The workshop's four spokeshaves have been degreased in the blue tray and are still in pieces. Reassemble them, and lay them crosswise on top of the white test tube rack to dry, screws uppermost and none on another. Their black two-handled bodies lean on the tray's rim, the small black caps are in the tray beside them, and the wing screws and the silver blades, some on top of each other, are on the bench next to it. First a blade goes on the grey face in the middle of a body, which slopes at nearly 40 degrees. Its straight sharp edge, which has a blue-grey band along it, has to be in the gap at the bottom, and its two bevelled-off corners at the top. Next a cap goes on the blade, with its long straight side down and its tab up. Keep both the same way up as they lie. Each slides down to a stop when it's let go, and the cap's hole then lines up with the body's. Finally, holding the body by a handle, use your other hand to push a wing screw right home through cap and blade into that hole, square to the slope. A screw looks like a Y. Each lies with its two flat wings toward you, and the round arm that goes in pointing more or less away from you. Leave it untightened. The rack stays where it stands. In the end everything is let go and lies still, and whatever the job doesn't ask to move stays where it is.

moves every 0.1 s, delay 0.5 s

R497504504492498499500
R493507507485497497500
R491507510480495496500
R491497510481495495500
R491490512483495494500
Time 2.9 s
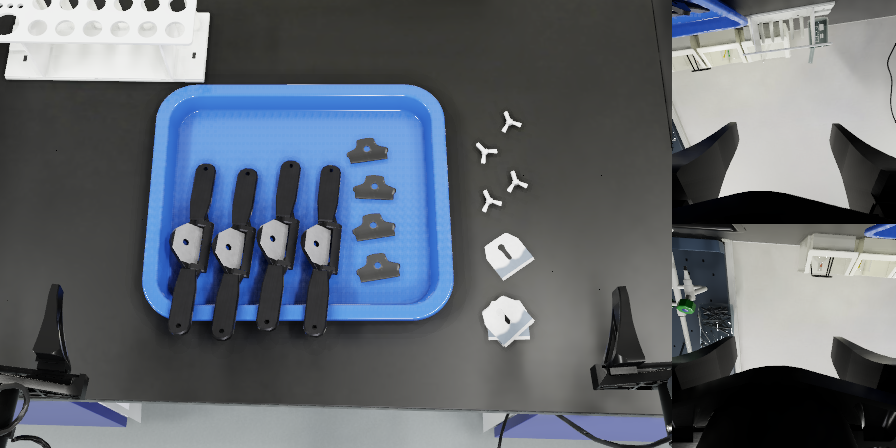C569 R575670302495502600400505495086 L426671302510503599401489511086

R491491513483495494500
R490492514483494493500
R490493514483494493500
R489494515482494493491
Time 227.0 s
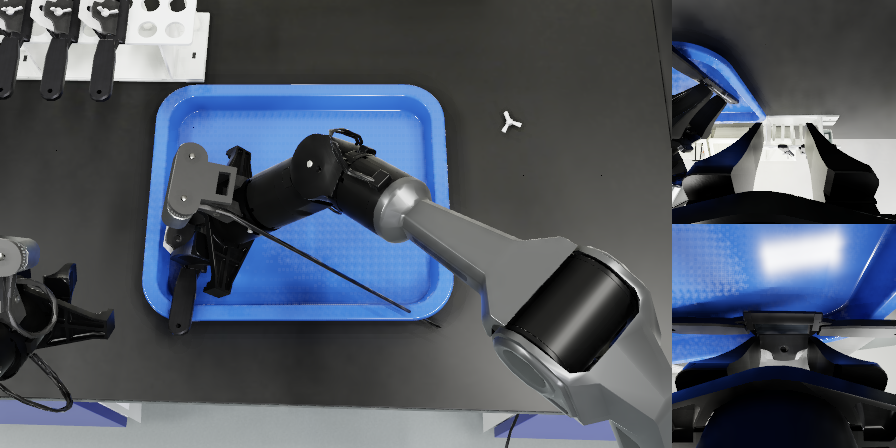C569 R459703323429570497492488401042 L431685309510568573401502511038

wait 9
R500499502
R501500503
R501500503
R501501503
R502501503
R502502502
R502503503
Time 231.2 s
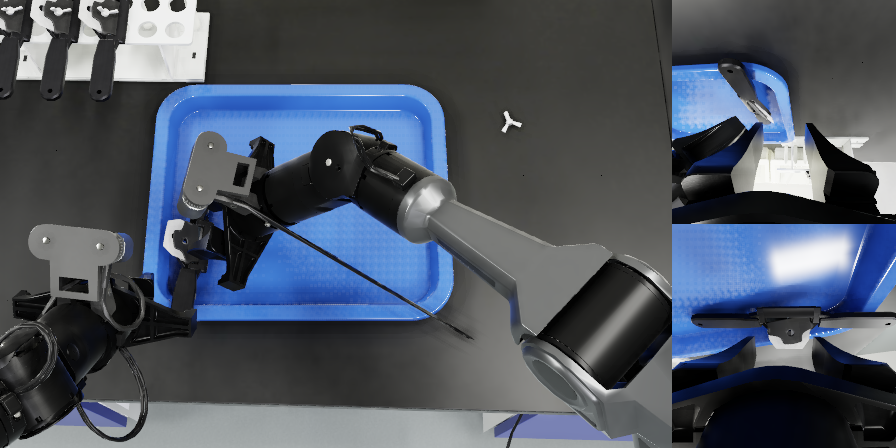C569 R466699325432573505483491402051 L449692308510576564401505510038

R531496521512515499500 L490498501501498505500
R535496523514516499500 L490498501500498504500
R532497521513514499500 L492498501500499504500
R534495524514514500494 L495498501
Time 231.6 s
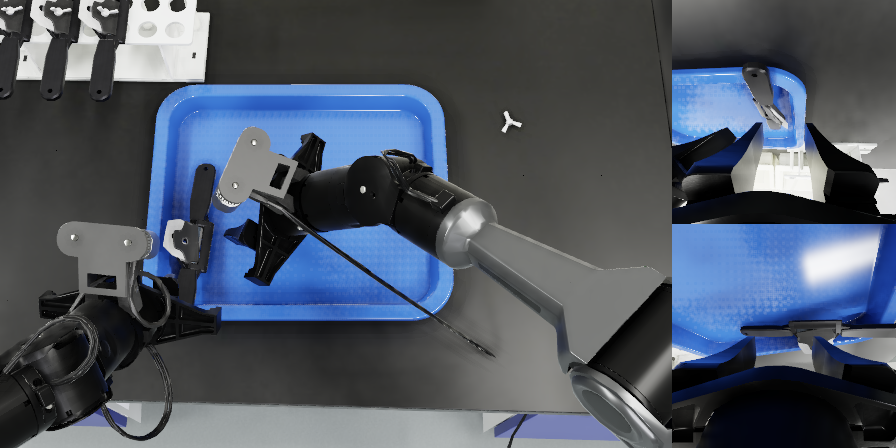C569 R477698329438575523465499406051 L454693308510578562401506510038

R537495525515515501494 L497499500
R534495524515514500500 L498499500
R536494525516514501500
R539493526516514502500
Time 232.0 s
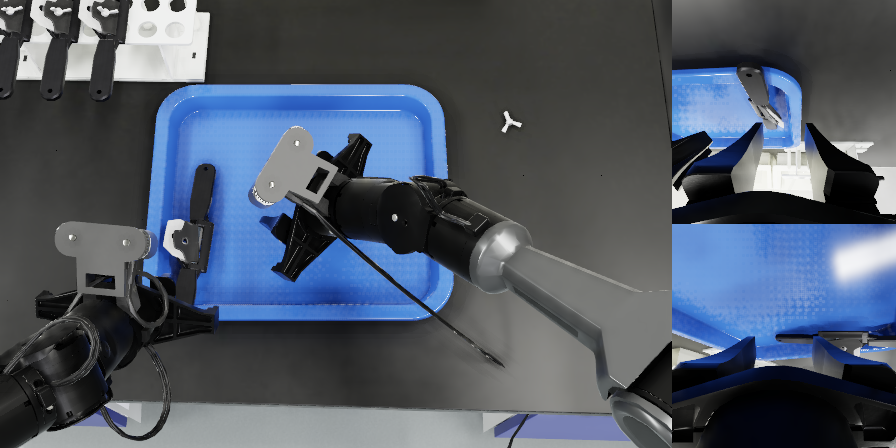C569 R487698333444573538451507413051 L453693308508578562400504509038

R537492525516513503500
R537491525516512504493
R536491525518511504493
R535490524518511504500
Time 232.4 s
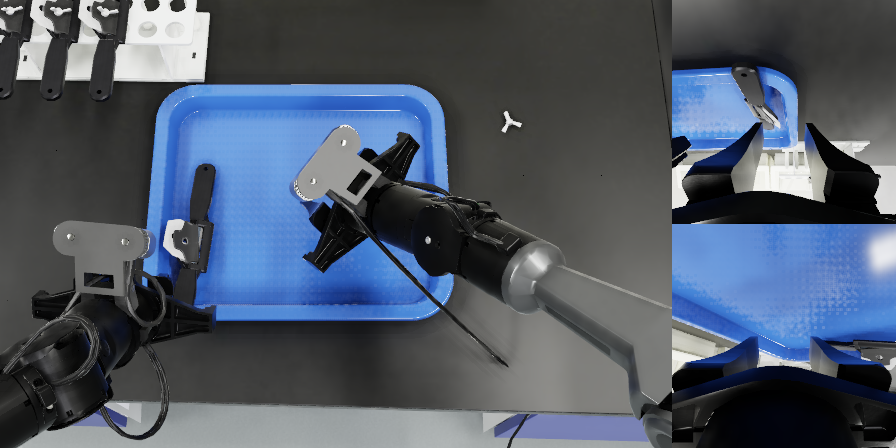C569 R498698338450569552438515423046 L452693308506578562400502508038

R535490524518510505500
R536489524518510506500
R534489523517509507500
R533490523517508508500
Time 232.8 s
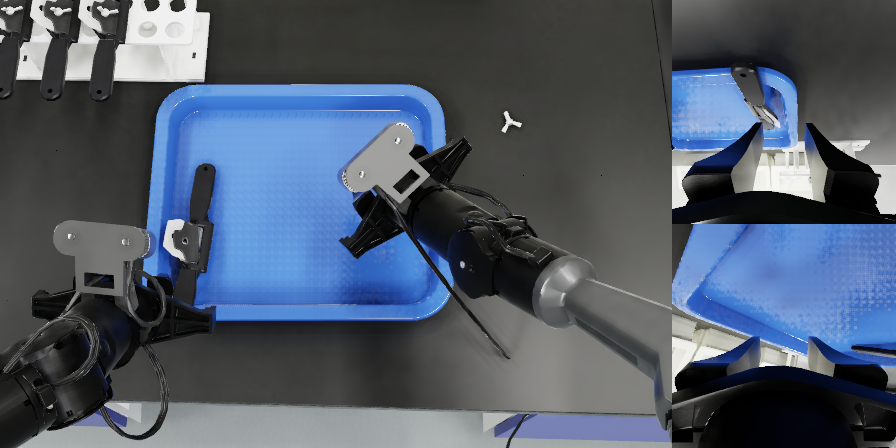C569 R511698343459563566426519435041 L452693308506578562400502508038

R533492522516507508500
R528494519514505507500
R527496518514504508500
R524497517514503509500
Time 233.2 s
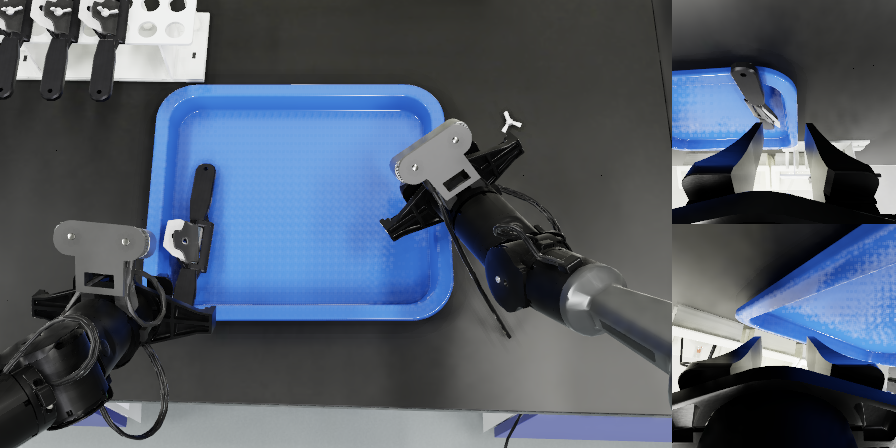C569 R525698349467554578416521450040 L452693308506578562400502508038

R518497514513502508500
R512498511511500508500
R507499509510499507500
R504500508509498506500
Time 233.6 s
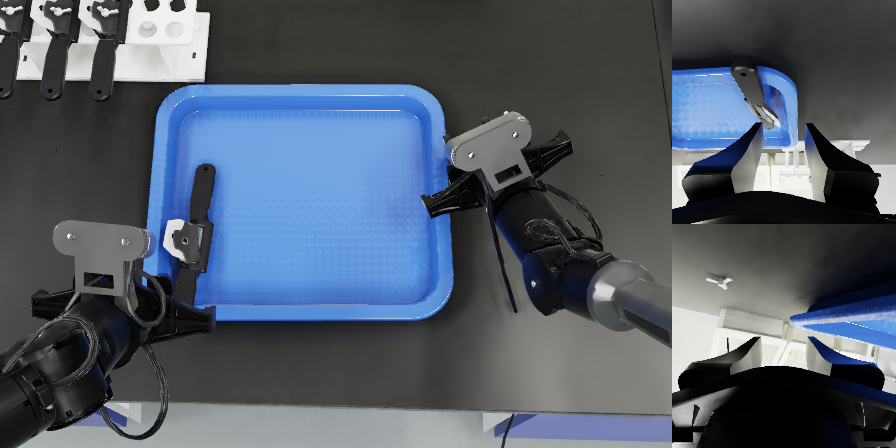C569 R538698355474544586409518463040 L452693308507578562400502508038

R502499506509497506500
R497496504509496504500
R494496503508496503500
R493496502508496503500
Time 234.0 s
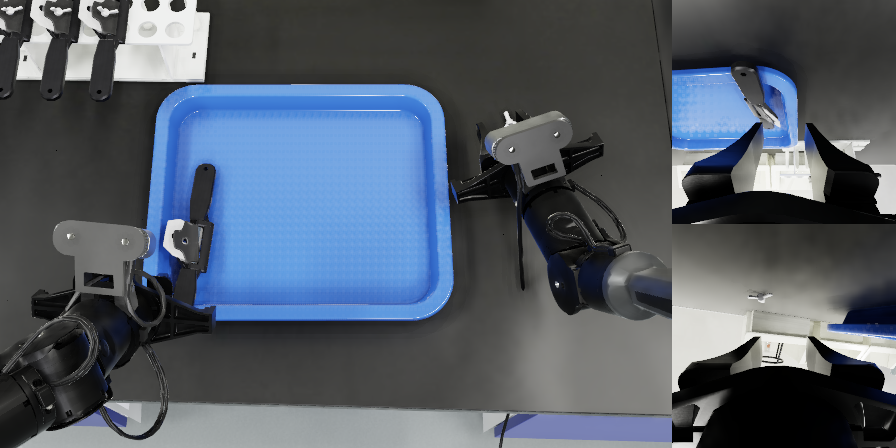C569 R546700359478538590405513471040 L452693308507578562400502508038

R494498502507496504500
R495498502507496504500
R494498502507496504500
R493496502508495504500
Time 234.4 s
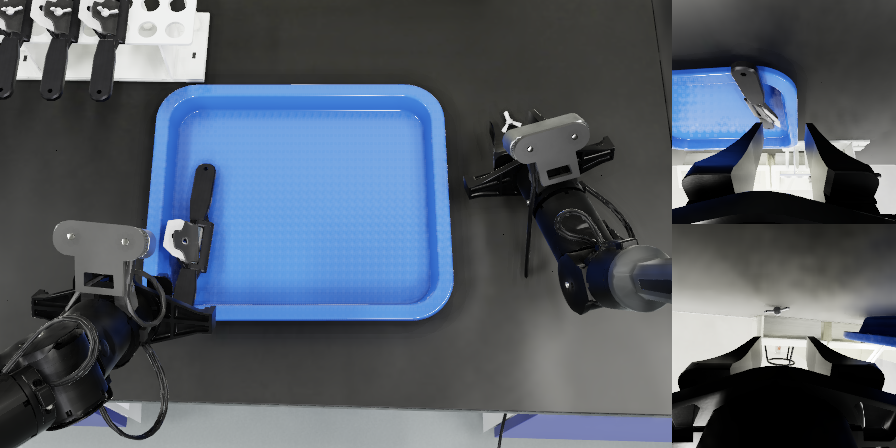C569 R551703361479535591404508474040 L452693308507578562400502508038

R491494501508495503500
R490491501508495502500
R490490500508495502500
R490491500508495502500
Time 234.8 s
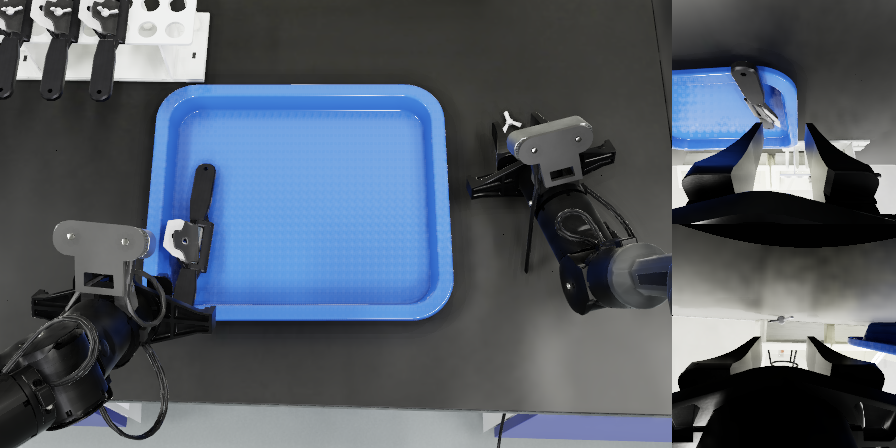C569 R552705362479535591403506475040 L452693308507578562400502508038

R490490500508495502500
R491490501507496501500
R494490501506497501500
R497492501505499501500
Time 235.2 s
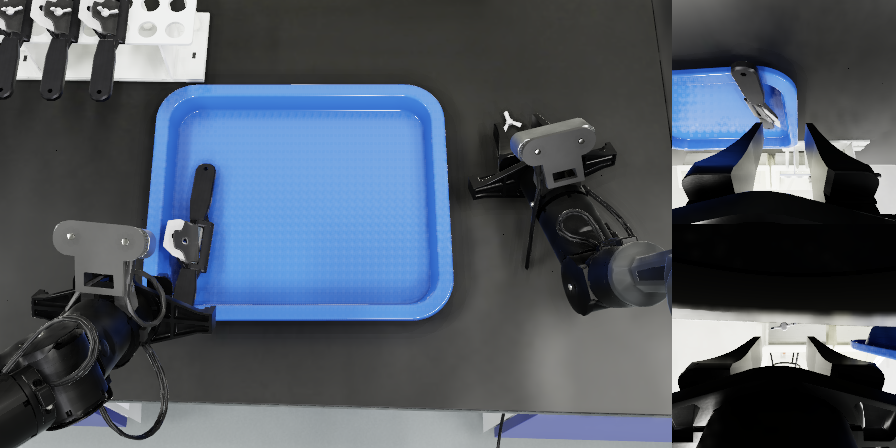C569 R553706362479534591403504476040 L452693308507578562400502508038

R498494501503499501500
R499497501
hold
hold
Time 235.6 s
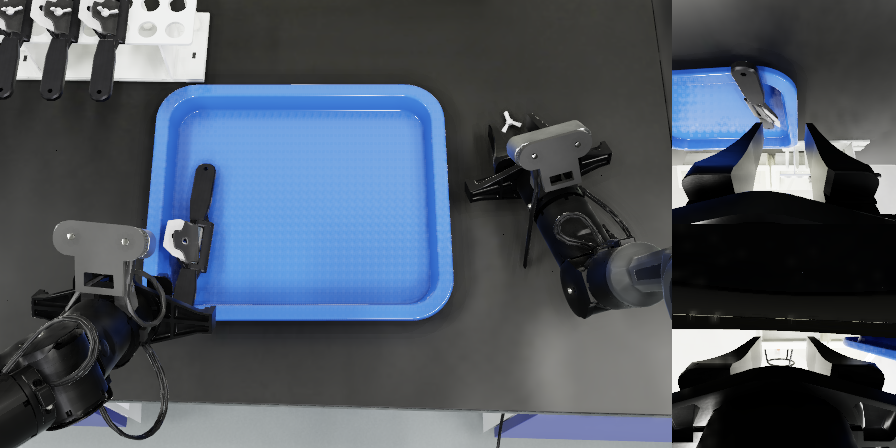C569 R551705362475531592404504473040 L452693308507578562400502508038

hold
hold
hold
hold
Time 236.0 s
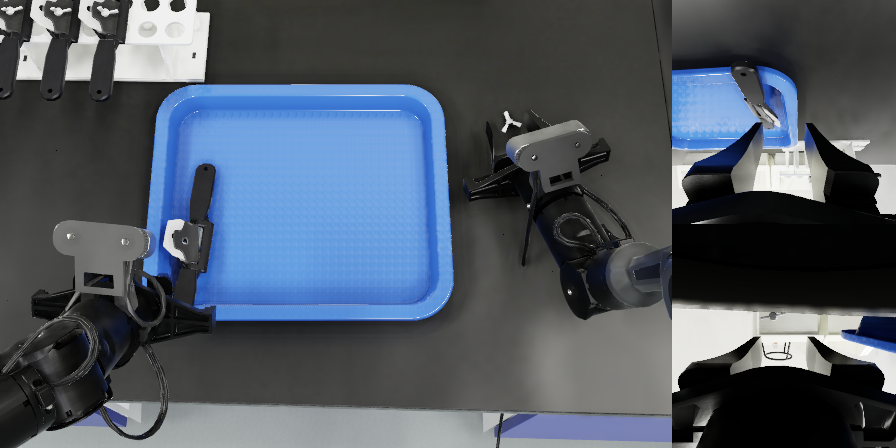C569 R550704362474528592404505471040 L452693308507578562400502508038

R496490499501500497500
R491482497501499494500
R480478492499497490500
R470479488497495487500
R473485489496495489500
R470489489495494490500
R466492488494493490500
R464493487494492490500
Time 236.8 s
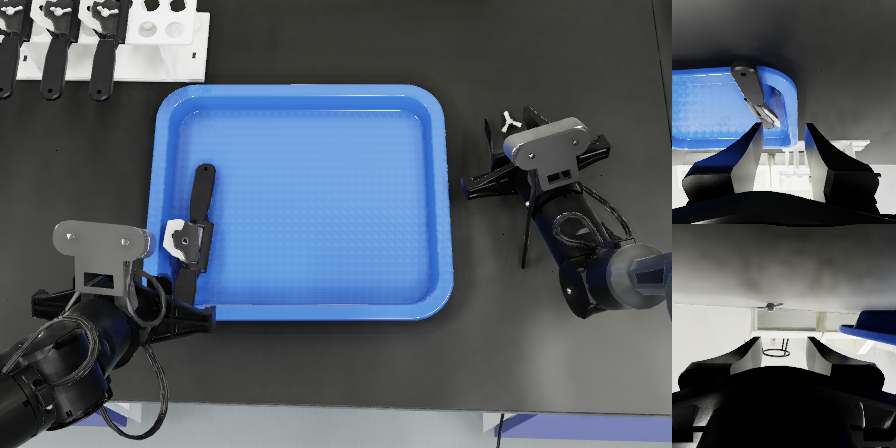C569 R548701361474528592405508470040 L452693308507578562400502508038

R461494485493491491500 L495499499
R459495484492490492500 L491499498
R461495484492490493500 L488499496
R460495483492489493500 L486502494
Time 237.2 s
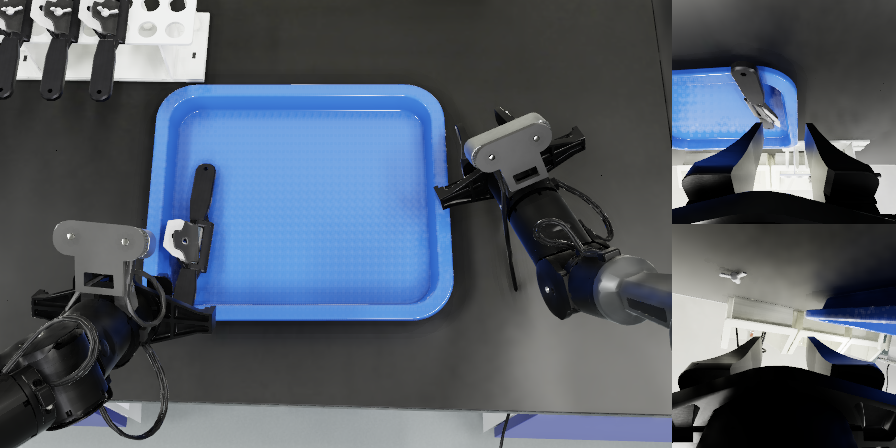C569 R539697357471535589409518463040 L452693308507578562400502508038

R459495482491488494500 L485503493
R460495482491488494500 L487504493
R459494481490487495506 L492505494
R458494480490486496506 L496506495
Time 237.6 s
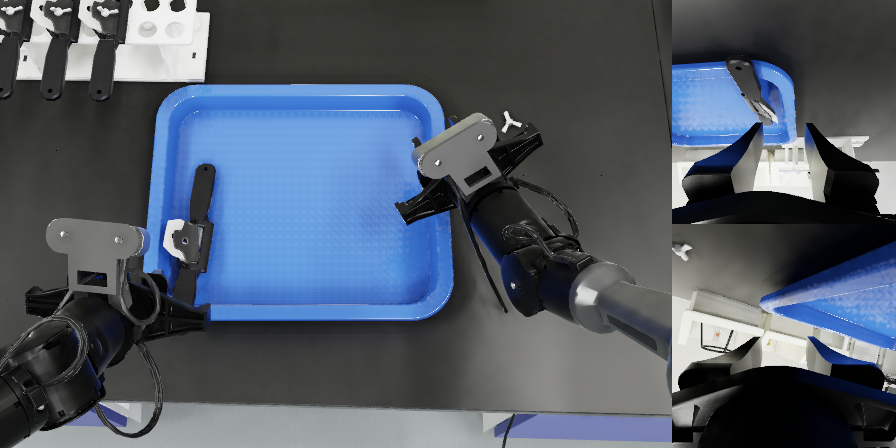C569 R526695352466544583415524452040 L450691309507577563400502509038

R460494480490486497500 L499506496
R459495479489485497505 L500506497
R458497478488484496505 L500506497
R462500478489484496500 L500506497
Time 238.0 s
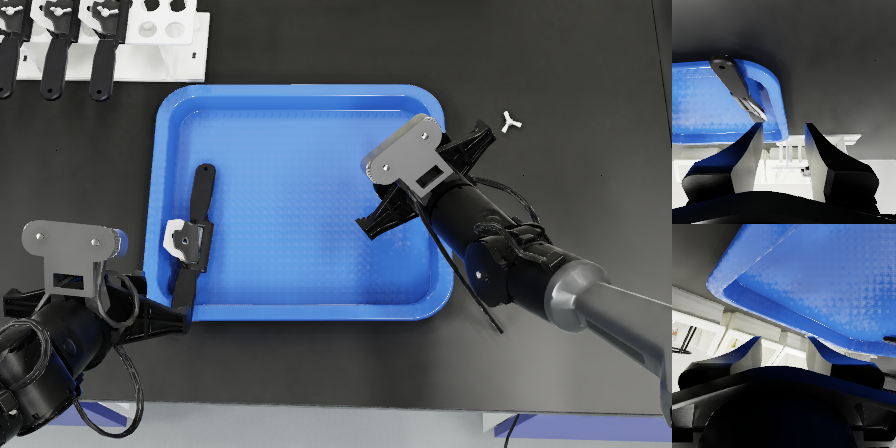C569 R513694348459554574424524440041 L446690308507577563400501509038

R462501477489483497500 L500504497
R459500475488482499500 L501503499
R464500476488484499500
R462500474488482500506
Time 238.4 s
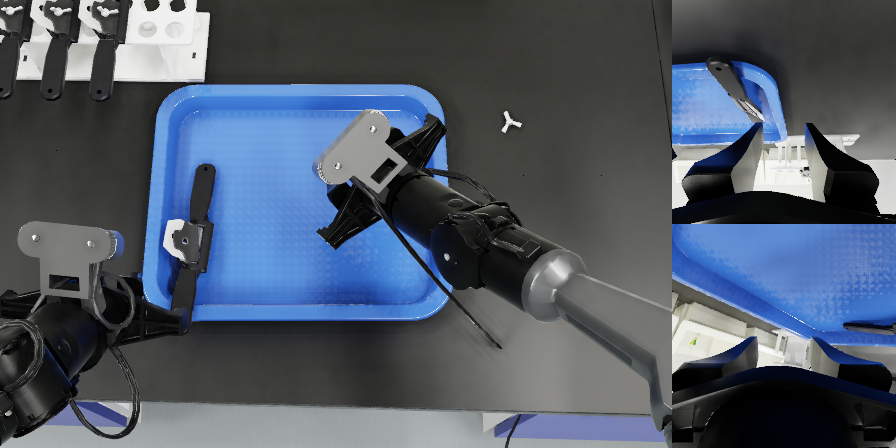C569 R502691343452559564432520430047 L445690308507577563400501509038

R460500472487480500506
R467499474489483501500
R466500472488481502500
R466501472487481502500
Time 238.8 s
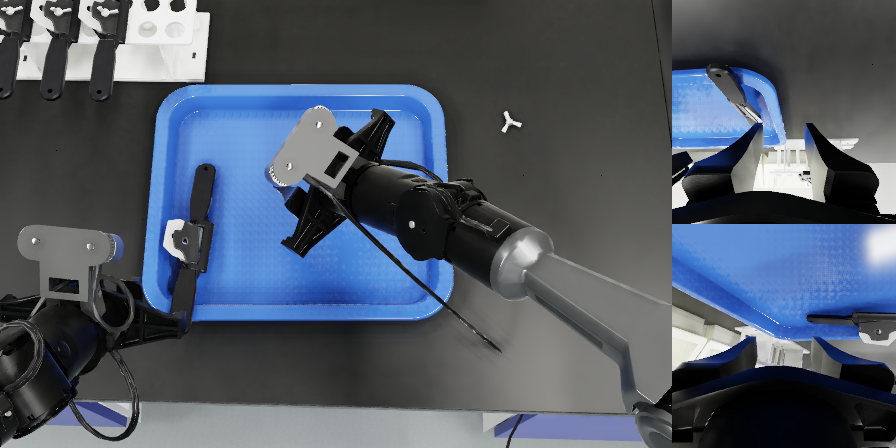C569 R488690339443566549446515417049 L445691307506578562400501508038

R470501472488482502500
R474501471488483502500
R477500472489484503500
R478498472489485503500
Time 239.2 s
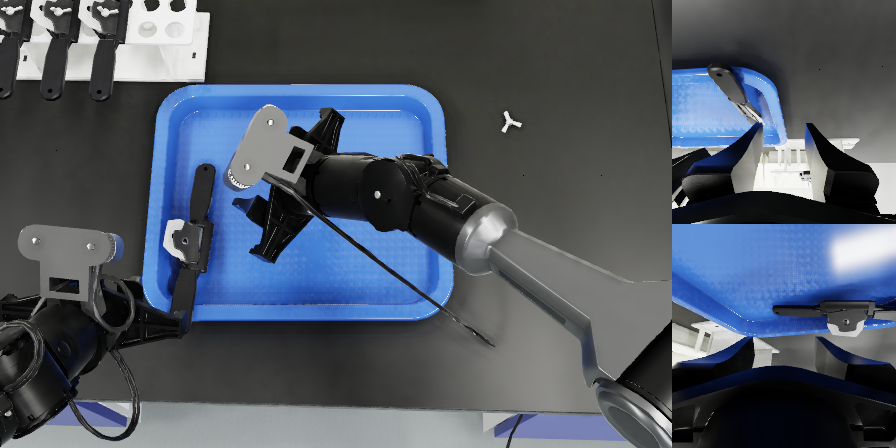C569 R477691335437570534460508409054 L445691307507578562400502509038

R481496473489487503500
R486493475491489503500
R488492475491490504500
R488492475491490504500
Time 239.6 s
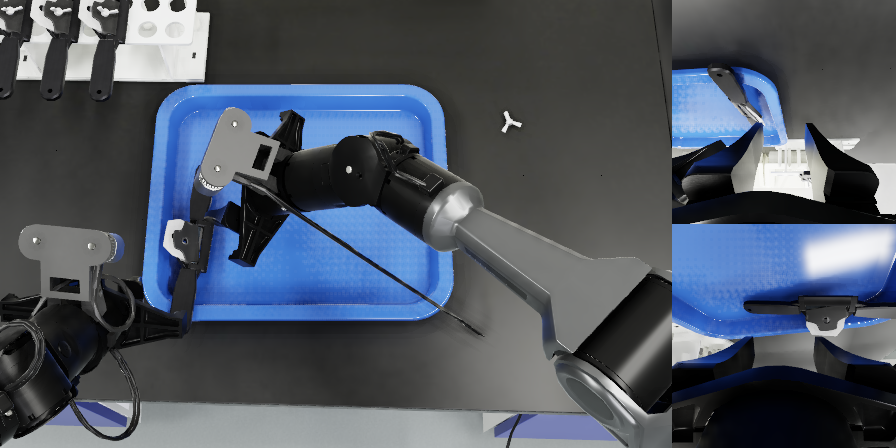C569 R469694332433572520473502404054 L445691307507578562400502509038

R487492474491489504500
R487491474491489504500
R487490473491489504500
R489489474491490504500
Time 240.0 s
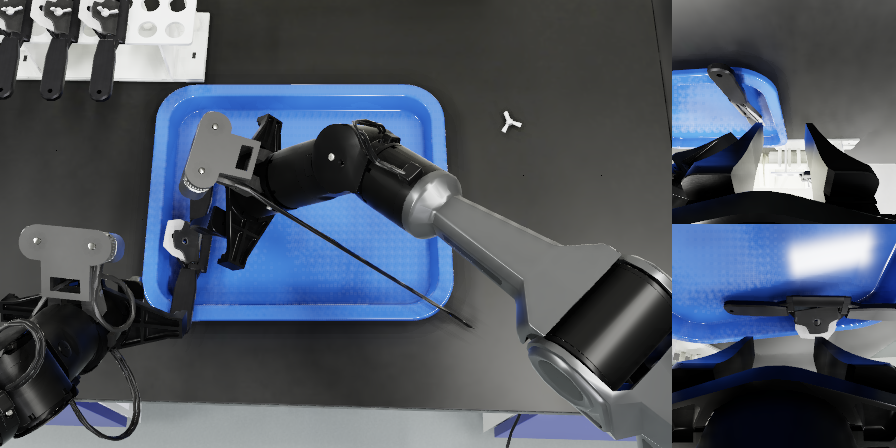C569 R465696331432572512480498402054 L445692307507578562400502509038

R492487475492491504500
R494486475492492503500
R495485476492493503500
R495485476492493504500
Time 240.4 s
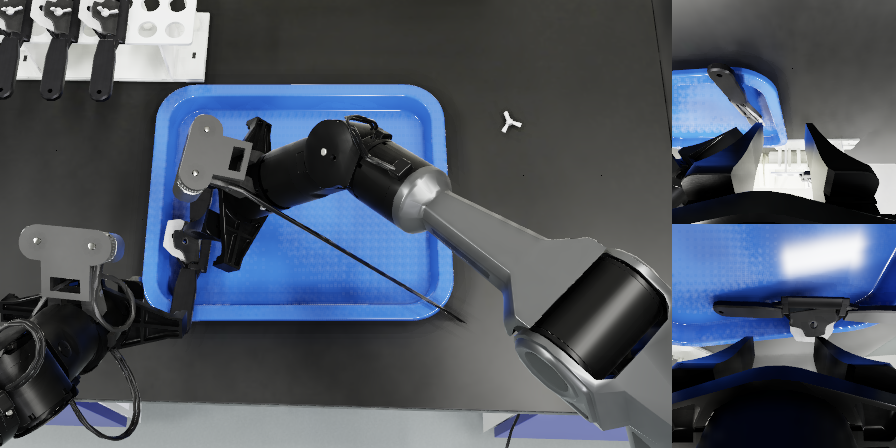C569 R463698330431572508484496401054 L445692307507578562400502509038

R495486476492494503500
R496487478493494503500
R498489483495495502500
R499491488497496501500
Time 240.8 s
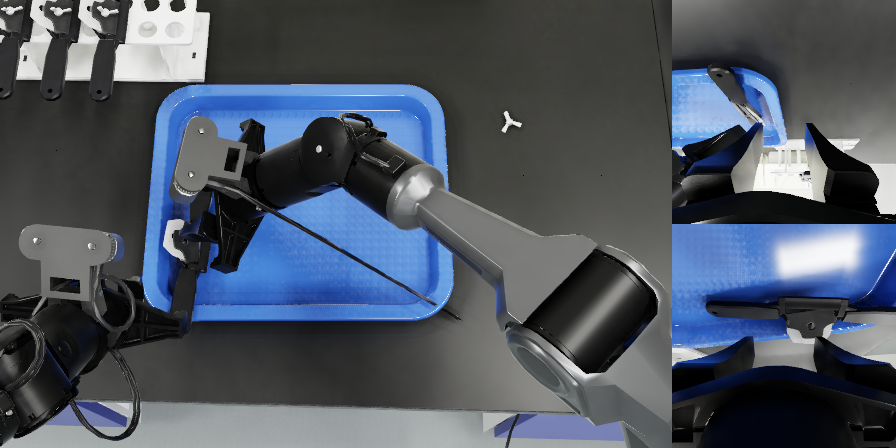C569 R462699330430572505487495401054 L445692307507578562400502509038

R500494493
R500497496
hold
hold
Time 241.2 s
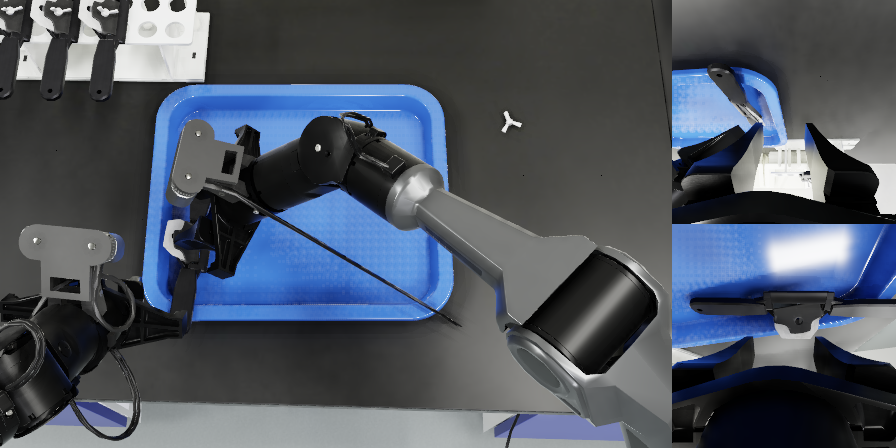C569 R461697326429570500489490401054 L445692307507578562400502509038

hold
hold
R499508500
R499513500
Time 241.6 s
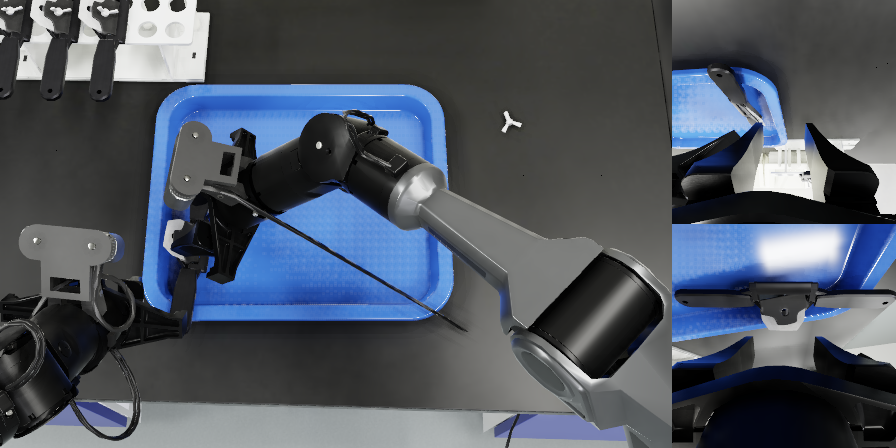C569 R460695324428570497492488401054 L445692307507578562400502509038

R499516500
R499520500
R499522501
R500522502
R500520502
R499519502
R498519502
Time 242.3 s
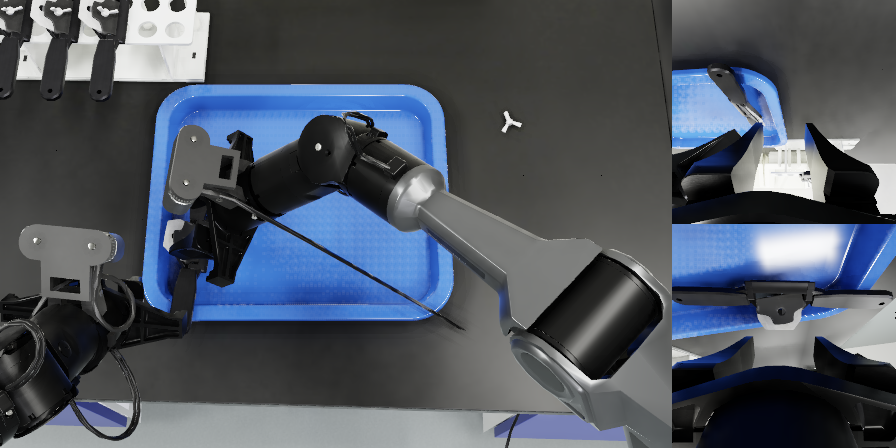C569 R460695323428569496494488401054 L445692307507578562400502509038

R499518501
R500514501
R501512502
R501511502
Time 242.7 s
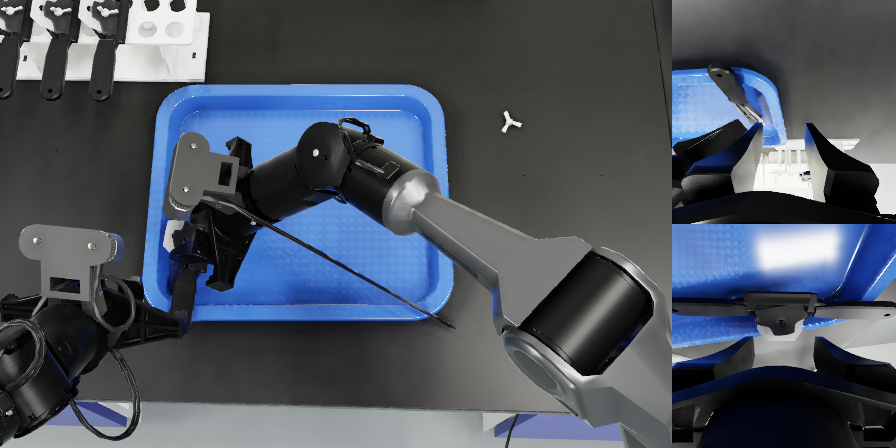C569 R459699323428569496494488401054 L445692307507578562400502509038

R502511502
R502511502
R501509501
R501506501
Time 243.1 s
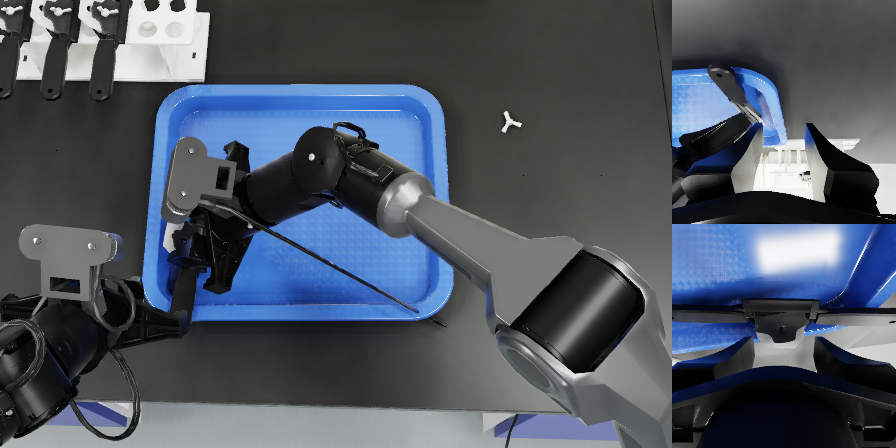C569 R458700323428569496494488401054 L445692307507578562400502509038

R501503500
hold
hold
hold
hold
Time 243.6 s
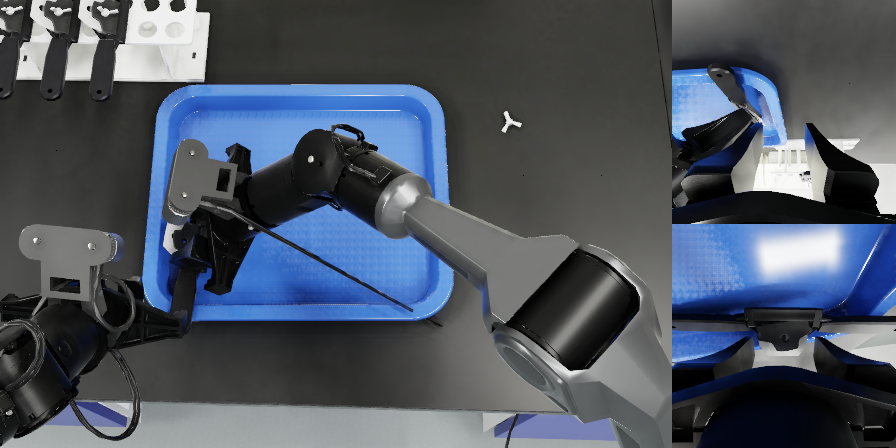C569 R459703323428570497493488401054 L445692307507578562400502509038

R500499500500500500487
R500499500500500500487
R500499500500500500493
hold
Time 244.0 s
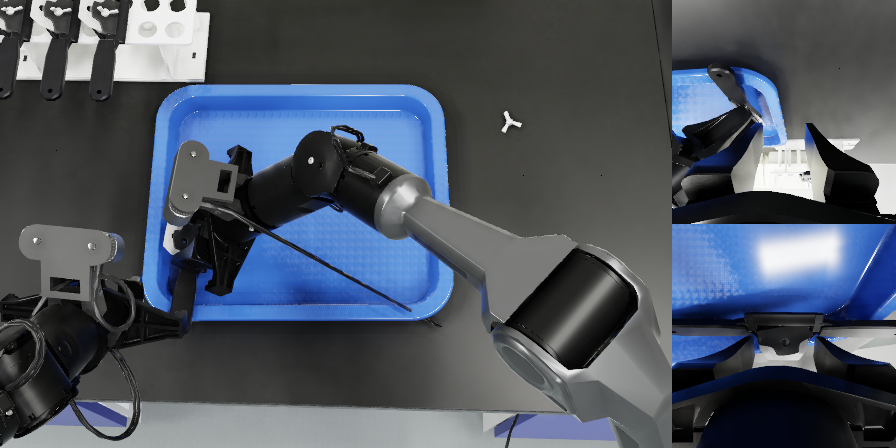C569 R459703323429570496493487401054 L445692307507578562400502509038

hold
hold
hold
hold
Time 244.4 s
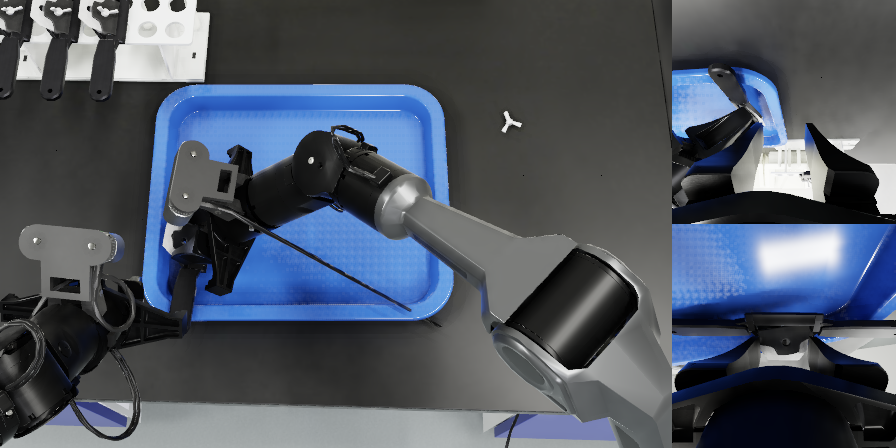C569 R459703323429570497493488401043 L445692307507578562400502509038

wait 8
R500500500500500500493
R500500500500500500493
hold
hold
hold
hold
hold
hold
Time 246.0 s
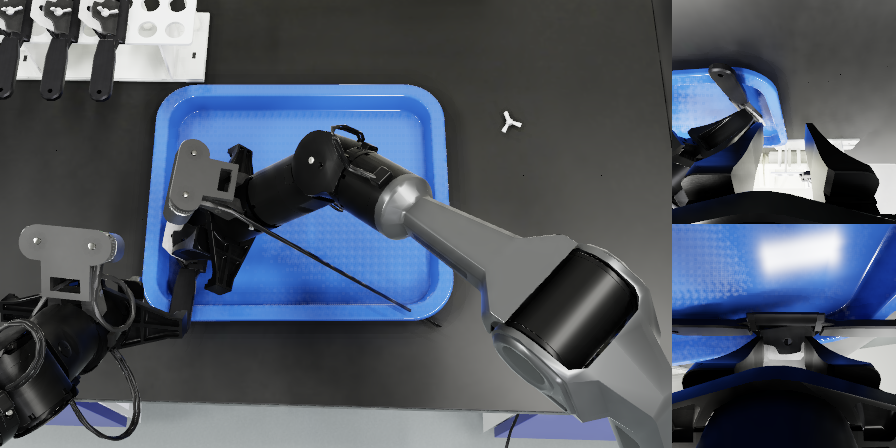C569 R459703324428570497492488401036 L445692307507578562400502509038

R499501500
R499501499
R499502499
R498502500
R498502500
R499502500
R499502500
R499502500
R499502500
R499502500
R499502500
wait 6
R500501498
R500500498
R500500497
R501500497
R501500497
R501500498
R501500498
R501500498
R501500498
R501500498
R501500498
R501500498
R501500498
hold
hold
hold
R500499500499501500500
R499499500497503500500
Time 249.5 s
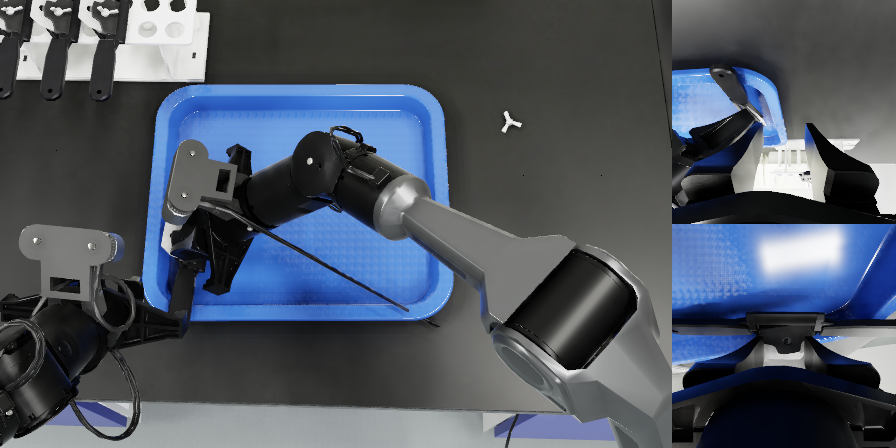C569 R458703324428570497492488401036 L445692307507578562400502509038

R499498501496505500500
R498498501495506500500
R498497501495506500500
R498497501496506500500
R498496502496506500500
R497496503496506500500
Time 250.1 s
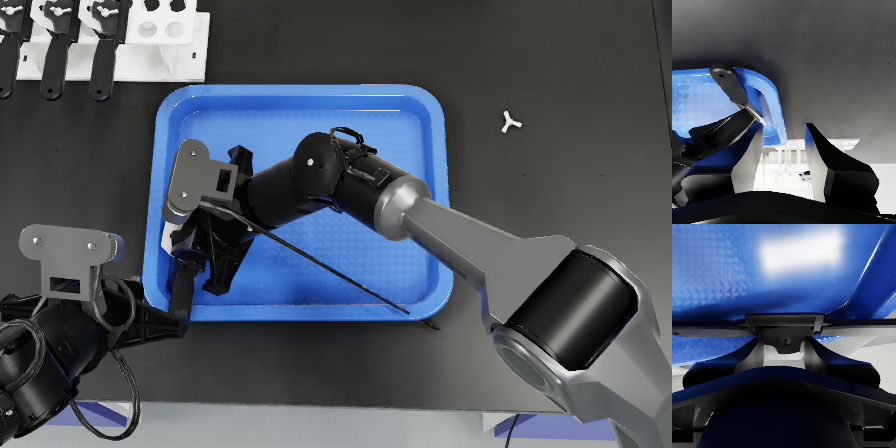C569 R458703324428570498490486402036 L445692307507578562400502509038

R498496503498504500500
R498496503
R498496503
R498496502
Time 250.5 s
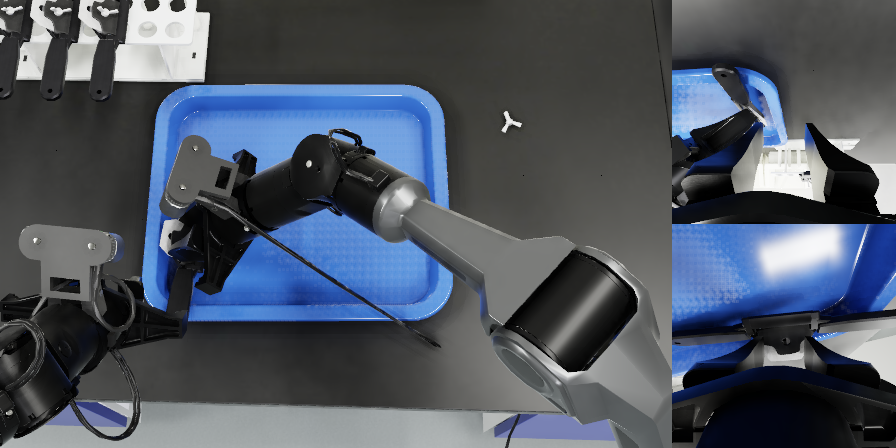C569 R458703323429570498483480404036 L445692307507578562400502509038

R498496502
R498496502
R498496502
R498496502
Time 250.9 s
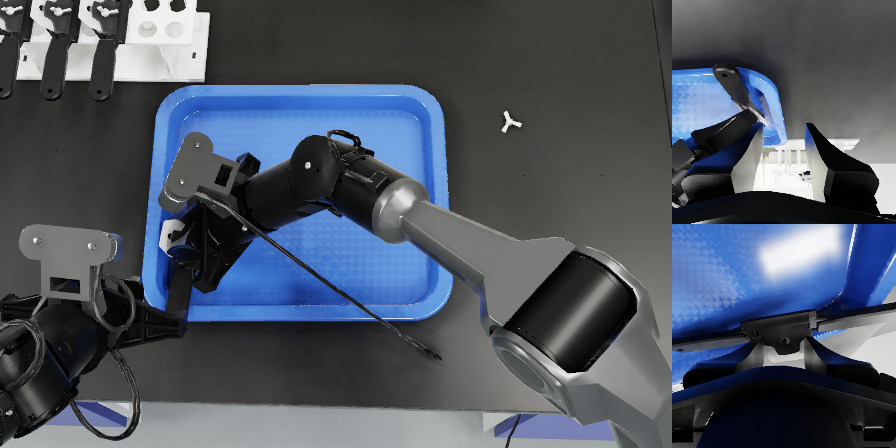C569 R458704323429570498478476405036 L445692307507578562400502509038

R499497502
R500498502
R501499502
R501499502
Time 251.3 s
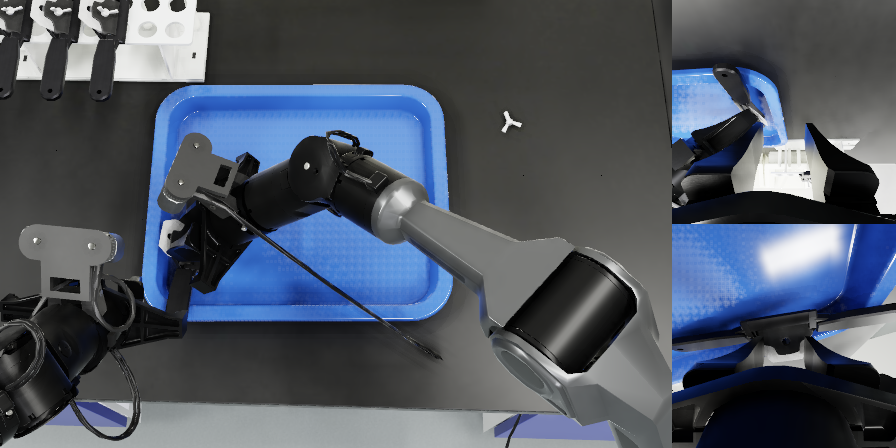C569 R458703323429570498479476405036 L445692307507578562400502509038

R501499502
R501499502
R501499502
R501499502
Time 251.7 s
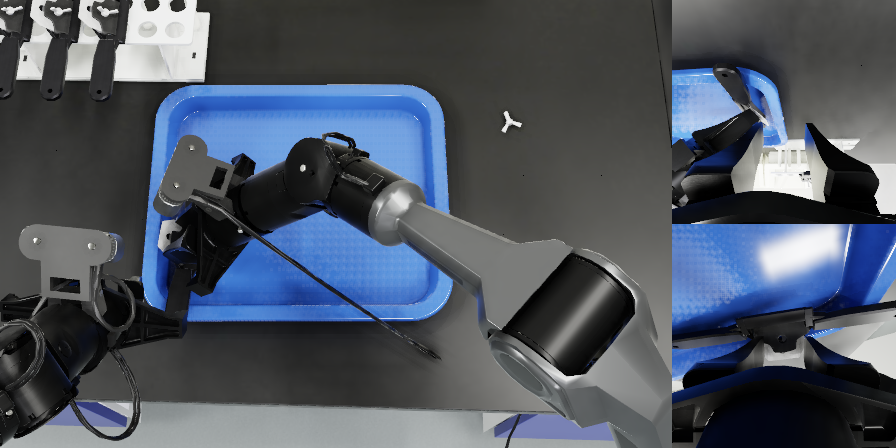C569 R457703323429570498480477405036 L445692307507578562400502509038

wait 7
R505492501500501499500 L506501501
R511485501500502499500 L511503503
R523484507504508497500 L515503505
R534488511506514494500 L517501507502499499500
R541495516509518493500 L513498506
R544499521511520494500 L508496505
R531502517509515496500 L504495503
R531502518510514496500 L503495503
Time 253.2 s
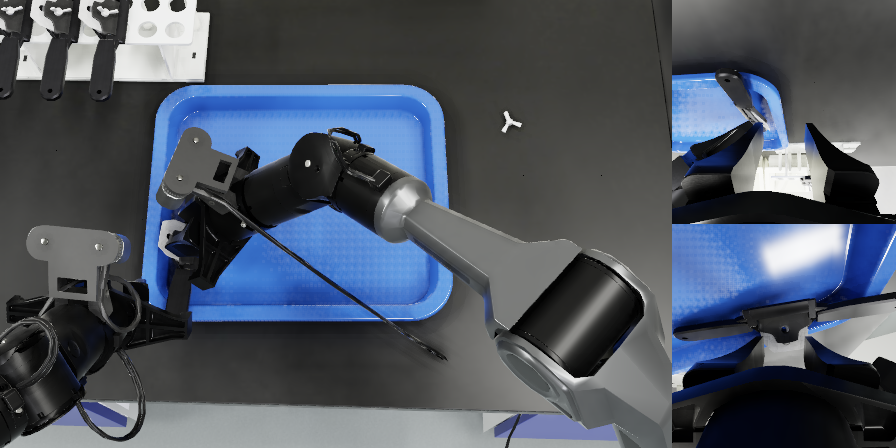C569 R459700324429570501478478405036 L447693307506579561400501508038

R535501519512515496500 L502495503
R530501518511513497500 L502495503
R533500520512514498500 L502496502
R536500522514515498500 L501497501
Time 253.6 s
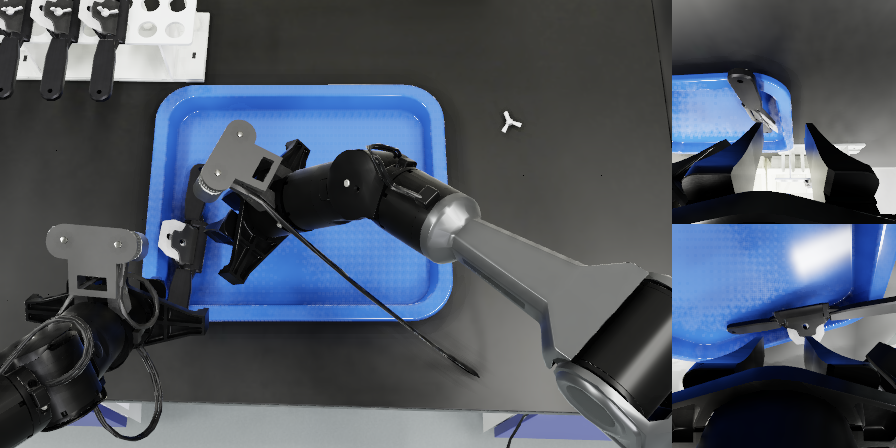C569 R471696327434573518461487409036 L450694308506579561400502507038

R533501521513513498500
R535500523514513499500
R538500524515513499500
R535499523515512499500
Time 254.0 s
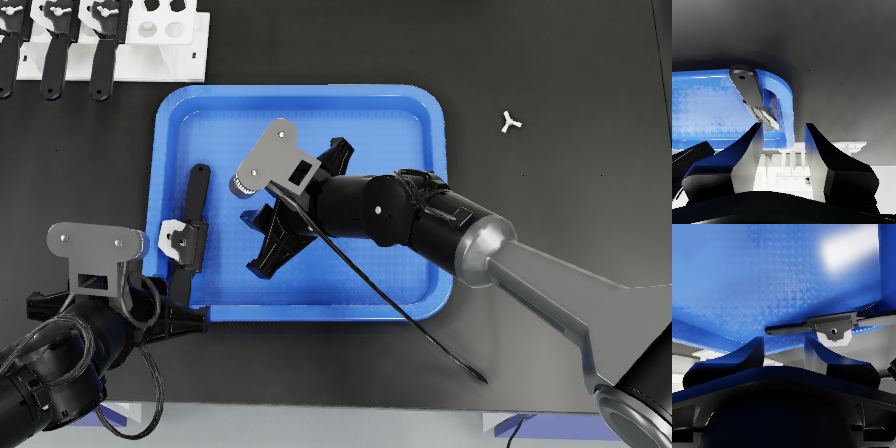C569 R480695331440573533448496415036 L450694308506578562400502507038

R537500524515512500500
R539500525515512500500
R537500524515511501500
R537500524516510501500
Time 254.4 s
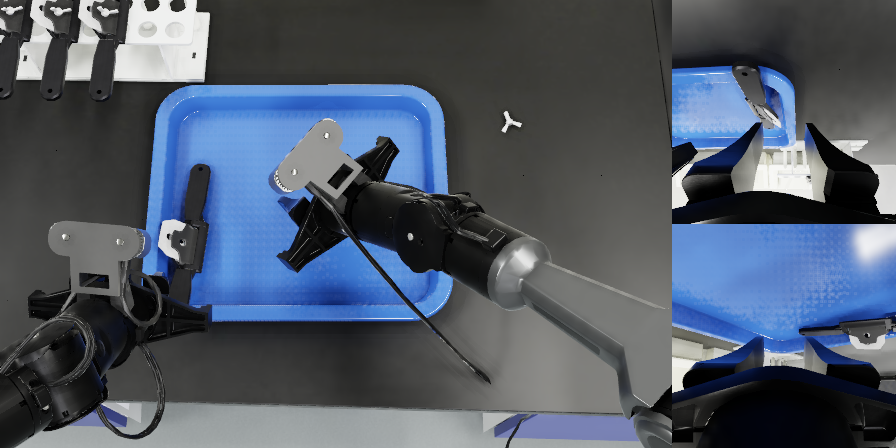C569 R491695335446569548436504423036 L451693309506578563400502508038

R537499523517510502500
R534498522516509502500
R534496522516508503500
R534496522516507504500
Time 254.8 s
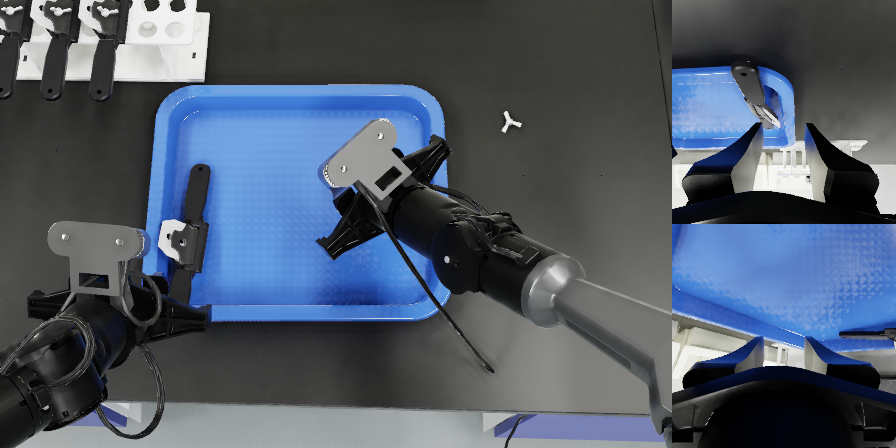C569 R504696341454564562426511434036 L450693309506578562400502507038

R532496521516506504500
R531497520515505505500
R531500520514505505500
R526502517513504505500
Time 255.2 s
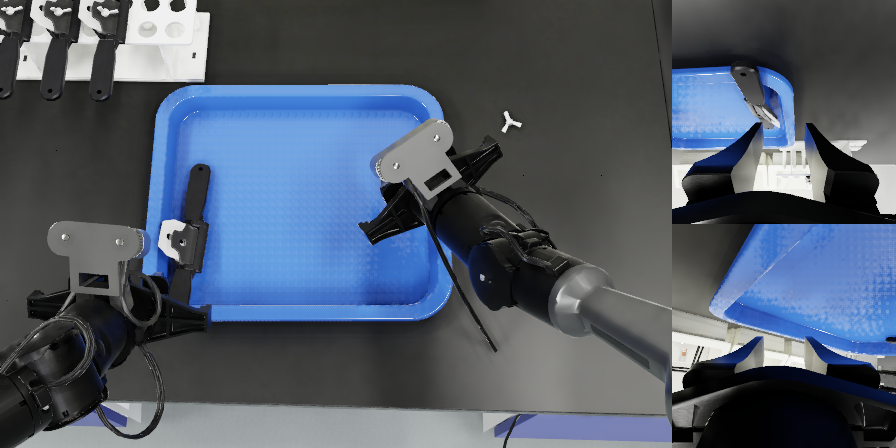C569 R518697347463556574417515447036 L450693309506578562400502507038

R524503516512503506500
R521504514511502507500
R516504511510500506500
R510506509509499506500
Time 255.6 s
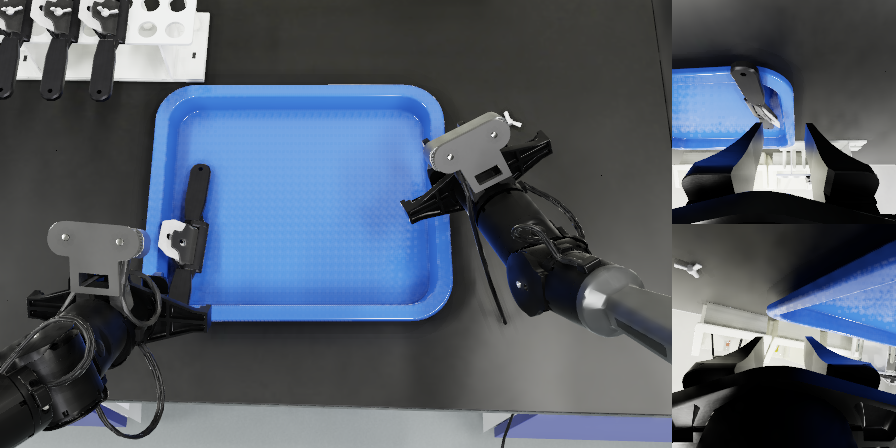C569 R532696353470545584410516459036 L450693309506578562400502507038

R505507507508497505500
R502506506507497505500
R500505504507496504500
R495502502506495503500
